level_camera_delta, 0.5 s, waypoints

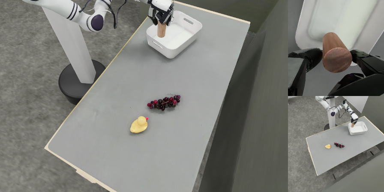R 93 650 818, 17 98 -5, 92 -17 -34, 45, tips 14 35 153, 16 107 157, -2 74 89, -21 74 81, -41 76 77. Camera 816, 0 86 50, 100 0 0

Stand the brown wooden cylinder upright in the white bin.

R502552506499499500481t500500500i500500500
